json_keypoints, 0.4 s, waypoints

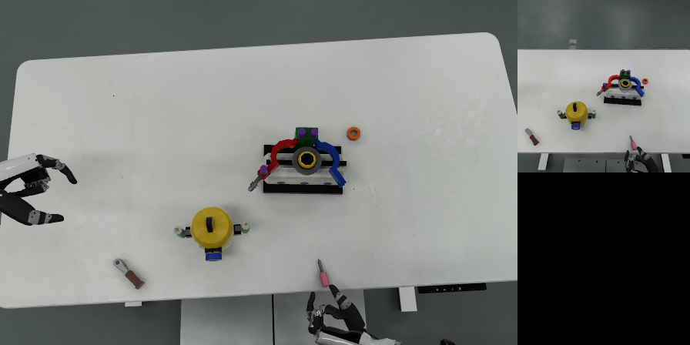R 206 -95 49, 81 22 -54, -33 93 -13, 30, tips -42 125 188, -45 174 205, -49 122 152, -69 128 142, -89 134 133. L 348 347 220, -23 -83 -51, 97 -14 -20, 60, tips 37 84 198, 40 175 210, 44 111 155, 66 115 148, 87 119 142. Camera 158 27 959, 30 0 -95, 0 -100 0
{"right": {"points": [108.4, -121.2, 113.2, 214.6, -118.4, 52.0, 197.9, -71.7, 45.5], "thumb": [-41.8, 124.6, 187.9], "index": [-44.5, 174.0, 205.0], "middle": [-49.3, 121.8, 151.5], "ring": [-68.9, 128.0, 141.7], "little": [-88.7, 134.4, 132.8]}, "left": {"points": [375.5, 446.7, 280.4, 387.3, 341.1, 211.7, 309.6, 352.6, 227.4], "thumb": [37.0, 83.6, 198.1], "index": [39.9, 174.5, 210.0], "middle": [43.8, 111.4, 154.9], "ring": [65.5, 115.3, 148.4], "little": [87.0, 118.6, 142.2]}}

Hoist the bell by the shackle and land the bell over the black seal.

{"right": {"points": [110.1, -129.5, 110.5, 210.8, -133.4, 39.7, 195.9, -80.1, 37.2], "index": [-44.6, 173.8, 205.0], "middle": [-49.2, 121.8, 151.4], "ring": [-68.9, 128.0, 141.6], "little": [-88.7, 134.4, 132.7]}, "left": {"points": [375.7, 446.7, 280.5, 388.9, 340.9, 211.5, 308.1, 352.8, 228.0], "thumb": [37.0, 83.8, 198.1], "index": [39.9, 174.4, 210.0]}}
